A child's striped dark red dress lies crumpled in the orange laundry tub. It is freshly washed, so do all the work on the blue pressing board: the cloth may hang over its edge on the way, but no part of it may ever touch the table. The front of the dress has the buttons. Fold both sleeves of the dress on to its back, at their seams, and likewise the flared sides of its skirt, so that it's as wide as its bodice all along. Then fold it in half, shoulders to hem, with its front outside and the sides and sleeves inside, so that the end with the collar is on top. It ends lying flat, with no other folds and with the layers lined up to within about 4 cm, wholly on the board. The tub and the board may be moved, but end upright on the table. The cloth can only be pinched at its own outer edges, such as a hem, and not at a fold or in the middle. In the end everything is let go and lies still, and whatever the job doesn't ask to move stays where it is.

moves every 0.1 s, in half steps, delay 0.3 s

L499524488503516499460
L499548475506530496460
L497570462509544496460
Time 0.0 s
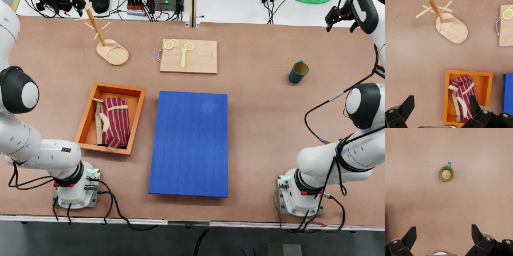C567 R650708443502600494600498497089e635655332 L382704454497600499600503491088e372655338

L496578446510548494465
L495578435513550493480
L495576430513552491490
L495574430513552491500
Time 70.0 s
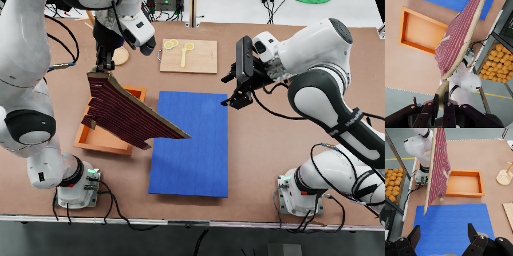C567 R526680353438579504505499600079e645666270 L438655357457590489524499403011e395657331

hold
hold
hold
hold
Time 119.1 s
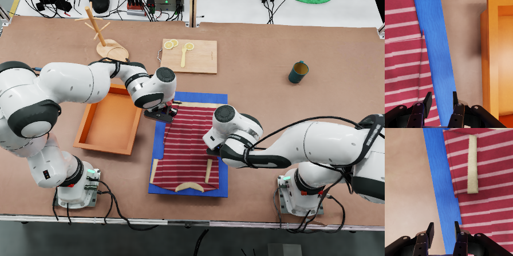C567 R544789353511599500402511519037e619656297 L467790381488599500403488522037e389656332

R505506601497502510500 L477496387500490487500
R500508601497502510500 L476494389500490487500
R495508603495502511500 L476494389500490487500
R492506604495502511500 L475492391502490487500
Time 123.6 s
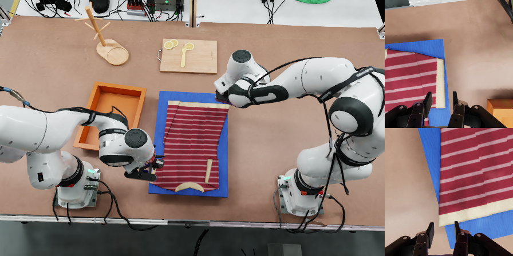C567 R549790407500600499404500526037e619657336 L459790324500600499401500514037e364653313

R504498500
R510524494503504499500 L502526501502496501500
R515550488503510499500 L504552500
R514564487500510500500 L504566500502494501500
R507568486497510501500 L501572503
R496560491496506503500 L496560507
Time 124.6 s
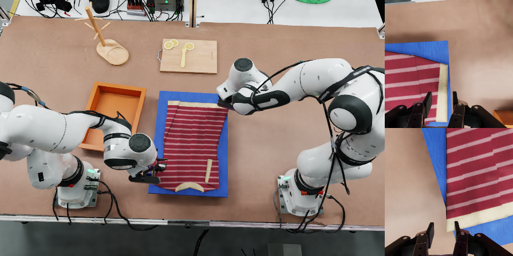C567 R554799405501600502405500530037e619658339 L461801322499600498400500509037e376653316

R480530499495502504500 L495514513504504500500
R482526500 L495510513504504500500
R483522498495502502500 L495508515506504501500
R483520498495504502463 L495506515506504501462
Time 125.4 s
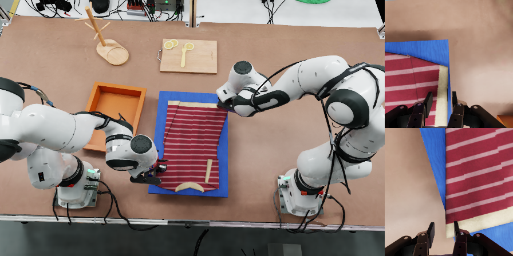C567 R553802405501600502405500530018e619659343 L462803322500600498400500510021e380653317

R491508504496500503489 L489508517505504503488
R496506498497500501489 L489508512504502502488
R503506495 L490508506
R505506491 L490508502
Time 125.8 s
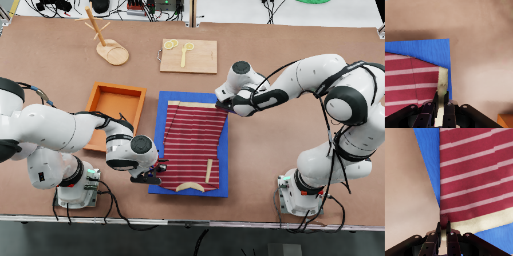C567 R551804406499600500405499531011e619660345 L461803323500600499401500510012e380653317

R505506489 L492508498
R505506489 L492508498
R507506490 L492508498
R507506490 L492506498
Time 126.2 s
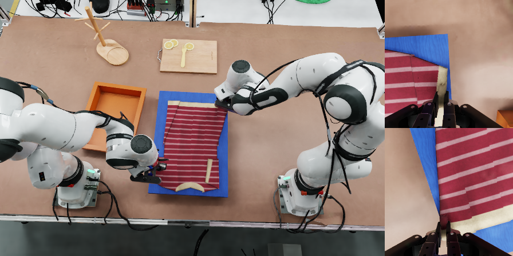C567 R551804406499600500405499532011e619661346 L461803324500600500401500511012e380653317

R500468491498496499490 L499470497
R493430492498494499490 L505432498500498500490
R473400495498488499490 L526402498500494500490
R458372503503482499490 L550374499501492498490
R444360509505476498490 L573362497500488496490
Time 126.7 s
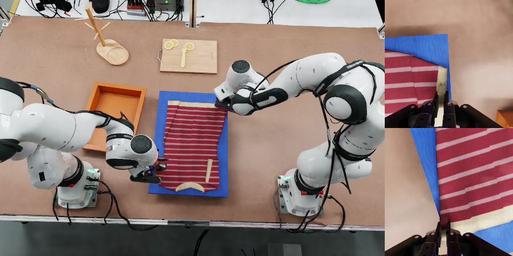C567 R549802405499600498405500530011e619660345 L461802324498600500401498511012e378653316

R436362508507474499490 L583362495497486496490
R453396503504480500490 L563398496497490496490
R474432498502488501490 L538434497496494498490
R493460496502494501490 L516462495
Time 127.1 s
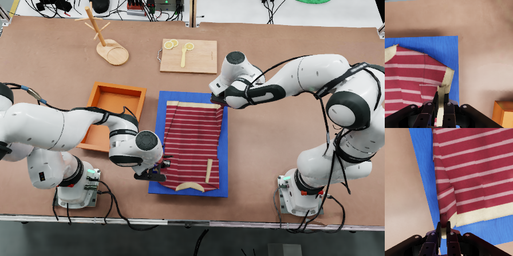C567 R541789406500600498402500521011e618659341 L469788324499600501400499506012e373653315

R503472495 L503476495
R503474495 L502478492
R503474495 L504476493
R505474496 L504476493
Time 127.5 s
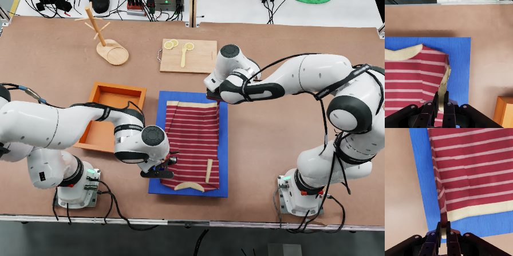C567 R538783407500600499402500518011e618658339 L473783325499600501400499504012e372653315

R506476496 L504480493
R507484499 L501484494
R505492498 L498490495
R505502498 L496496495
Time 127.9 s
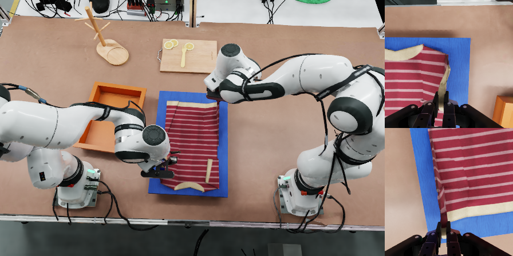C567 R537781407499600499401499516011e618658337 L474781324499600501400499504012e372653315

R504508497 L497500496
R503510499 L497504496
R502508501 L496506498
R498504504 L496506498
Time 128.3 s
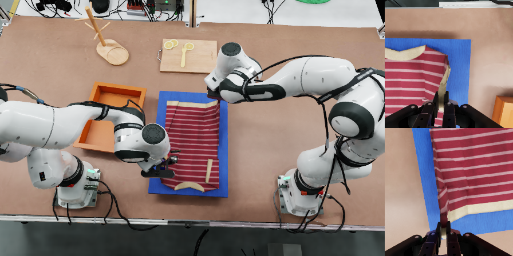C567 R538779406500600500401500516011e618657334 L474779324499600500400499503012e371653314

R495502504 L496506498
R494502504 L498504499
R495502502
R496502500
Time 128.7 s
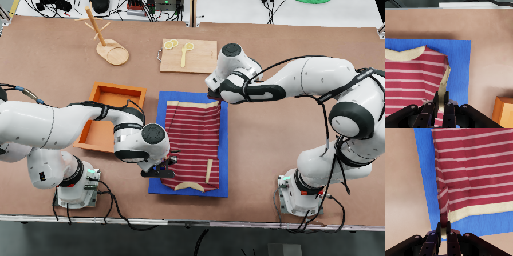C567 R539780406500600500401500516011e618657334 L473780324499600499400499503012e371653314

R497502501
hold
hold
hold
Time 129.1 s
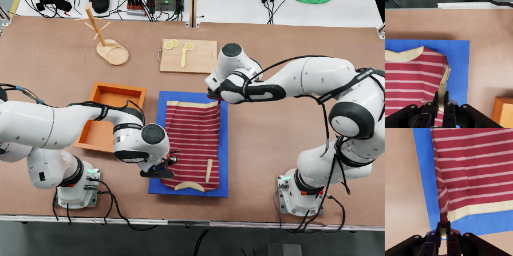C567 R538780406500600500401500516011e618657335 L473780324499600499400499504012e371653314

hold
R475498501497492487490 L524496501501496512490
R453494503496484473490 L547494501502492528490
R429498507493478461490 L569498501502488539490
R409506512492480458490 L591510506505486547490
R410536519489480461490 L598540510505486547490
R421562527489482461490 L593566511505486547490
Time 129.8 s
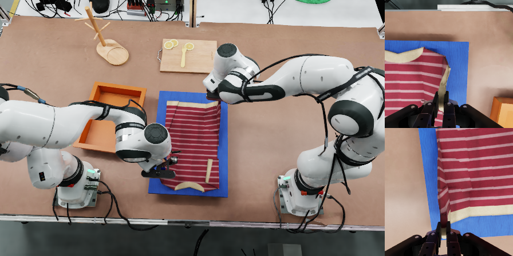C567 R536778405510599500401510508011e615660340 L475777323492600498400493502012e376654316

R459590528489484468490 L560592515507486539490
R488604528493486474490 L527604514509486531490
R510592525497488480490 L504592513509488522490
R516556522501492485490 L498556513509492513490
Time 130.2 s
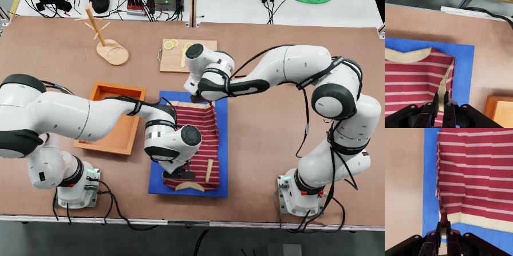C567 R525782404527596497404527494011e608669355 L485782322473596497404473496012e396657323

R511522522504494488490 L505522516510496507490
R503500520506496492527 L511504519510498503526
R502492519508496493527 L509502518510500503526
R503496517508496493527 L509504518510500503526
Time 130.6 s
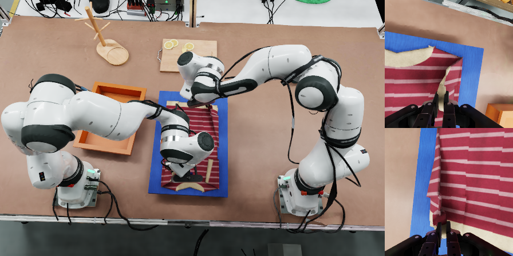C567 R526795405532594493406531489011e603677363 L484794322465593495407464492012e408662327

R506496514507498490515 L509504518510500503516
R505498512506498492500 L507504513507500504500
R502500510505500494500 L505504507504500505500
R499504506 L504504502
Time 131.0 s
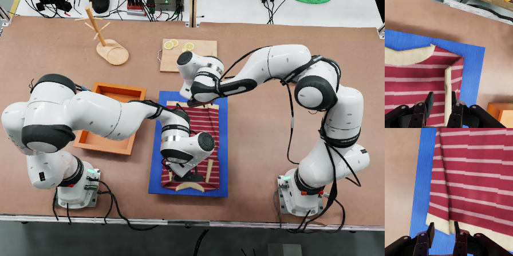C567 R526794406534594495406533488038e602678363 L485793323465594498407465491037e409663327

R500504504 L503504499
R499506502
R500506500
R498504499
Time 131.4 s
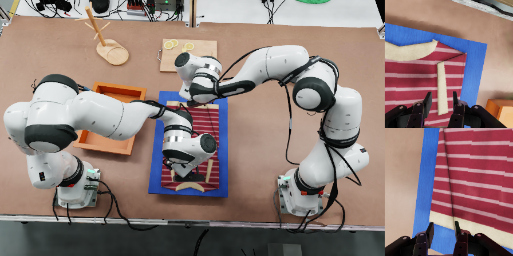C567 R526793407536593497407536488038e601678363 L486794324463593500407463491037e410663328

L499496502
R498478481502508505500 L497476496503494495500
R498454463504514511500 L496454494504488488500
R500456433506524519500 L493456487506480480500
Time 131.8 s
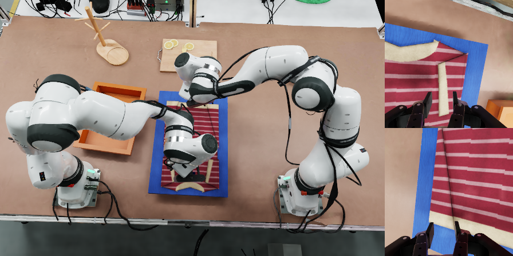C567 R526794407536593497407536489038e601678363 L486794324463593499408463490037e410663328

R504462408508532524500 L489462481506472474500
R520474416508526520500 L483478480503476477500
R533484409508530520500 L477490475501472476500
R536490404507534522500 L476496472498468472500
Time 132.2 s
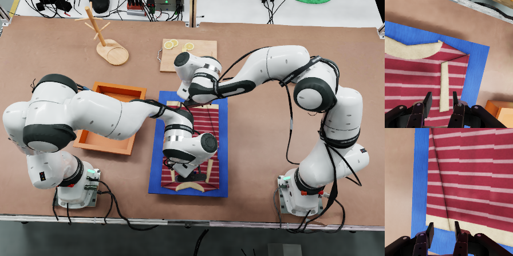C567 R522791402529596495404529499038e602675360 L488790324468595501407469483037e407662327

R535492419506530519500 L479498476497472476500
R535490417506532519500 L477498475498470474500
R534490412507536522500 L479494476498468474500
R533490427506532519500 L480494477498472477500
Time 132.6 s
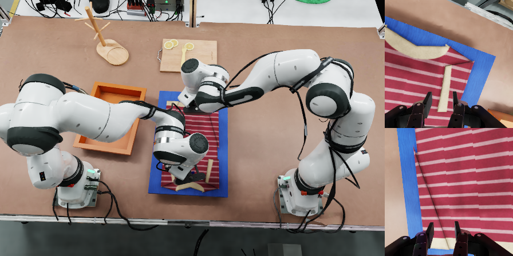C567 R521790390519598494403519513038e607667352 L487790321478598500407479470037e401659324

R536492424508534515500e536448390 L479492476497470476500
R538492421508538515500 L481492475497468476500
R534494432506534514500 L482492478496470478500
R537496431509536513490 L480492477496468478490
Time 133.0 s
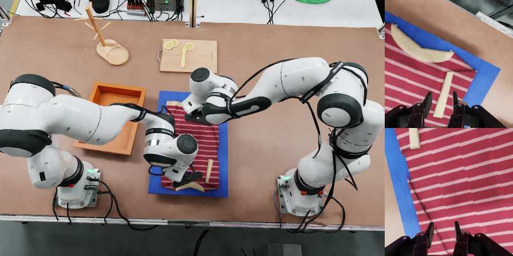C567 R521790375507599492405510529038e611661341 L486790318489599498410489457037e395657322

R537496431509540513490 L481490475496466478490
R535496444510536512491 L482490478495470479491
R536496442510538512500 L482490478495468479500
R536496438510542512500 L482490478495466479500
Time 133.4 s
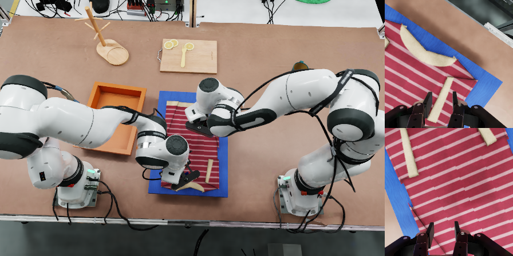C567 R520790363499599489410504542028e613657331 L486790316496600497416495446027e391655320

R533496445511538510500 L483490480496468482500
R532496442512540508500 L483490480496468482500
R531494439511542510500 L484490478494466481500
R528494449509540509500 L485488481493468483500
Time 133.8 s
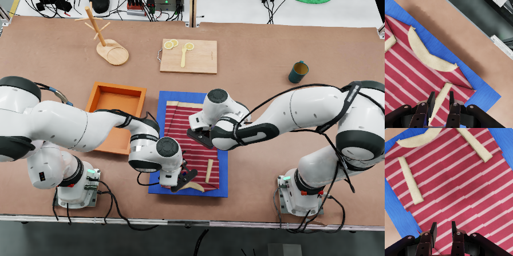C567 R521790349492599487419501559028e615655317 L485791313504600496425500433027e387655318

R529496447509542509500 L482490482493466483500
R527496447508544511500 L484488483493464483500
R527496455508540511500 L483488485493466483500
R526496453508542511500 L484488483493466483500
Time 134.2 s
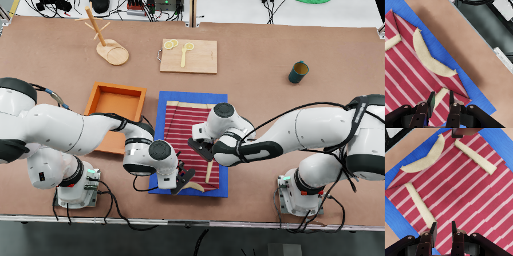C567 R521790337487598487429500570028e617655307 L485791310510599495434502425027e385654317

R526494453508544511500 L483488485491464482500
R524494461508540511500 L484488487493468483500
R524494458506542510500 L484488487491466482500
R524494463505542512500 L483486489491466482500
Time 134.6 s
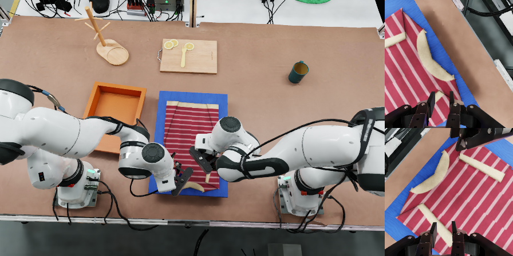C567 R521790322481597486444501583028e621655298 L485791307517598493449503414027e383654316

R522494466505540512500 L483486489493468483500
R522494491508532511500 L484486496496476487500
R521494502509528509500 L485486499495478488500
R518494509509526509500 L486484502495480488500
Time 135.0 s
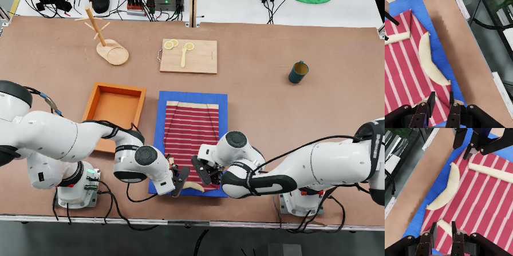C567 R522790310477596486457502590028e625656292 L485792304522597492460502408027e382654315

R517494511506526510500 L486486502495480488500
R516494513506524510500 L486486502496482489500
R516494517509522509500 L485486503496484489500
R516494522510520507500 L487484504496486489500
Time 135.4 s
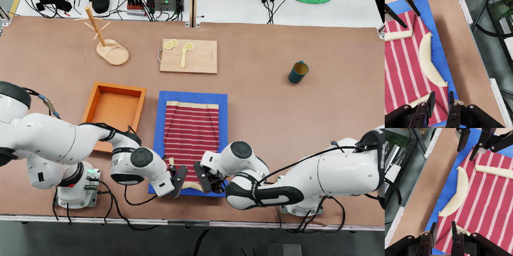C567 R522790304474596487465503594028e628657289 L484792303525597492467500406027e381654314

R515494523510520507500 L486484506499486488500
R516494526510518507500 L486484506499486488500
R516494526509518509500 L486484506498486490500
R516494531512516508500 L487486509498488490500
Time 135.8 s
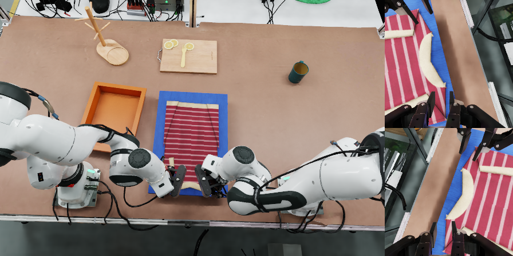C567 R522791299472595486470505595028e629657288 L484792301527596491472499404027e381654314

R515494537512514508500 L486484511500490491500
R515492541512514508500 L487486512500492491500
R515492546512512508500 L486484511500492491500
R515492546512512506500 L487484512500494491500
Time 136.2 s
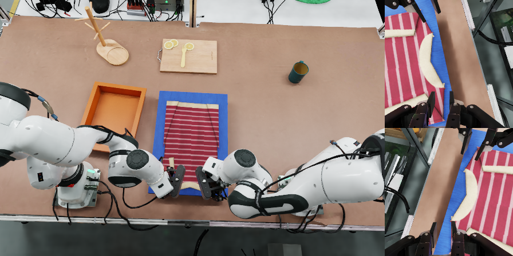C567 R522791297471595486473506596028e630657287 L484792301528596491474499403027e381654314

R515492546512510506500 L486486511501496494500
R513492540511508505500 L488488510
R507490530511506505500 L495492509
R500488518507502504500 L502496505
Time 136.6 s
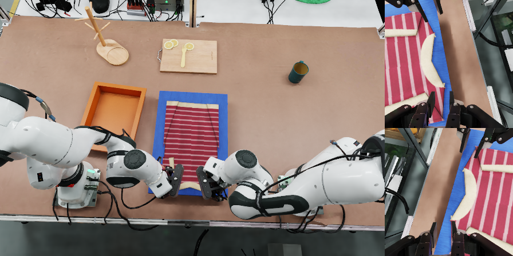C567 R523791299470595488476505597028e631657286 L483791301530595492477499403027e379654313

R496490507 L504502502
R496494498 L504506500
R498500495 L504506497
R501504494 L504508497
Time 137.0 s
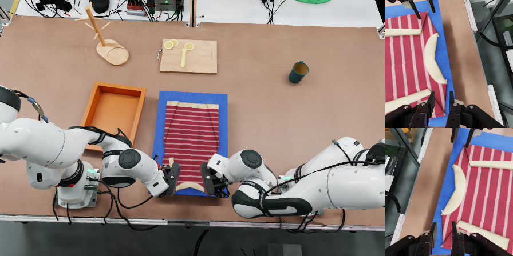C567 R524790303468594494478499598028e633659283 L482789303532594493477500403027e375653312

R501506494 L505508496
R500504496 L505508496
R499504497 L505506496
R497502496 L505506496
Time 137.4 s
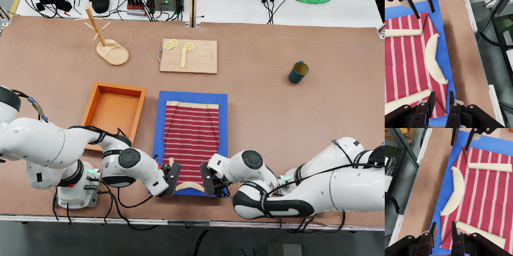C567 R524789303468594494478499597028e634659282 L482789303532594493477500403027e375653312

R496502498 L506502496
L506500496
R496502498 L506498496
R496502498 L504498500
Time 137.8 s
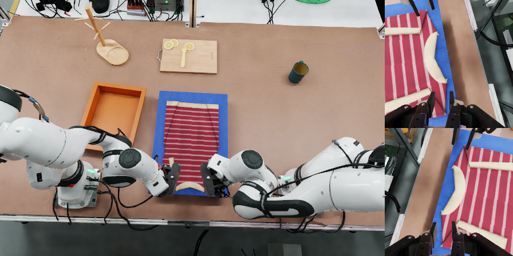C567 R524790303468595493478499597028e634659282 L482790303531595492477500403027e376653313

R496502498
R496502498
R496502498
R496502498
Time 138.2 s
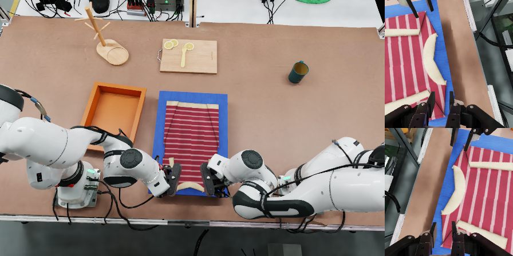C567 R524790303468595493478500597028e634659282 L483790302531595492477500403027e377653313

R496500500
R496500500
hold
hold
hold
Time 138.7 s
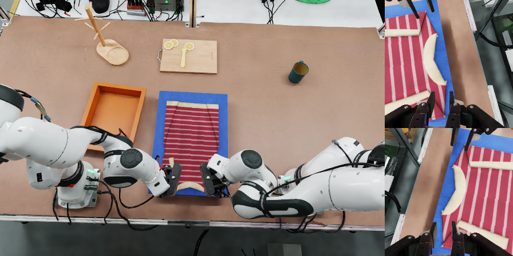C567 R524790303468595492478500598028e634659283 L483790302531595492477500403027e377653313

hold
hold
R502522501 L497522501500504500500
R500540500502502501500 L496540503500506500500
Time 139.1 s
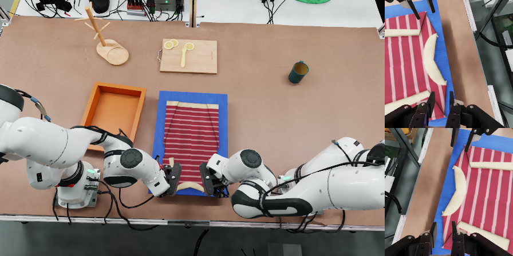C567 R524790302468595492478501598028e632658284 L483790302531595492476500403027e378653313

R503552499 L496552503500508500500
R505556498 L496558500500506500500
R505550498 L495554497
R505542498 L496544494
R504536500 L498532495
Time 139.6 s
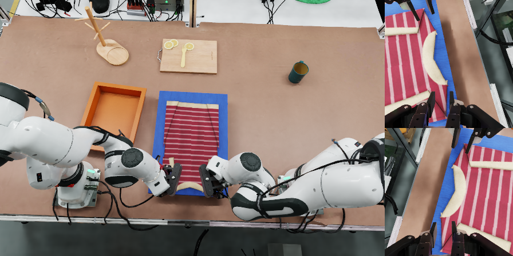C567 R523795302467594494479499598028e627657288 L482795303531595491473500404027e382654314

R504530500 L500524496
R507524499 L500518496
R508522497 L500514496
R510520498 L501514494
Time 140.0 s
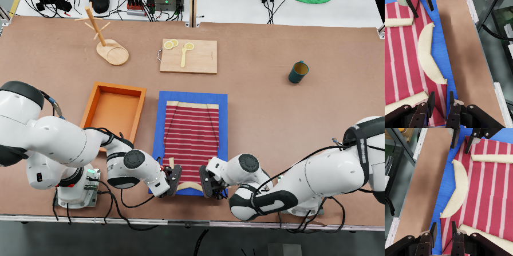C567 R523800302467594493479500598028e619656297 L482801303530595491473499404027e389655316

R512520499 L501514494
R513522500 L501516494
R515520501 L499516493
R518516500 L499512493
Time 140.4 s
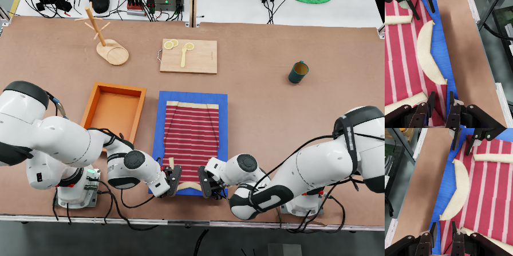C567 R522801302467594492479500598028e615655303 L482802303531595491474499404027e391656316

R519512498500502500472 L499510493501502498472
R515510497501500498472 L497510492500502500472
R517510497503500499474 L497510492500502500473
R516510499503500499489 L495512493500502500488
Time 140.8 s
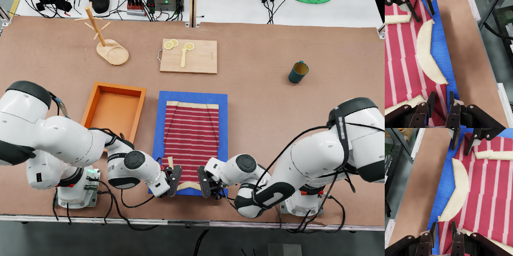C567 R522803303467594492480501598019e613655308 L482803304531595491473500404019e392656317

R515508501503500499489 L495510493500502500488
R513508500501500498489 L495510493500502500488
R512506499 L495510493
R511506501 L495510493
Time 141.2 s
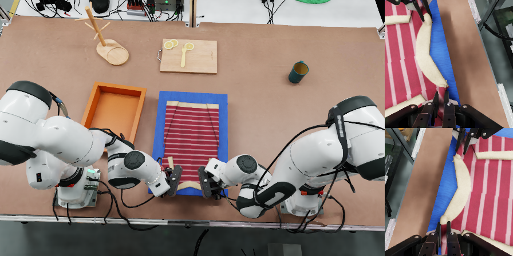C567 R523803302467594493479500598012e613655309 L483803304532594491473500404012e393656317

R510506503 L495510493
R510506503 L493510492
R508506502 L492510494
R509506500 L492510494
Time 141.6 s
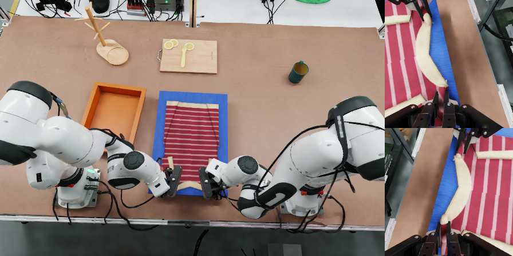C567 R523803302467594493480500598012e613655309 L483803303532594491473500404012e393656317

R509506500 L492510494
R509506500 L492510494
R509506500 L492510494
R509506500 L492510494
R509506500 L492510494
R509506500 L492510494
R509506500 L492510494
R509506500 L492510494
R509506500 L491510495
R509506500 L491510495
R509506500 L491510495
R509468513500502500490 L493472510500500500490
R509432527500504504490 L493436523500496496490
R508394542501504507490e661520308 L494400542499494493490
R507358557504506511490e697532286 L497364555498492490490
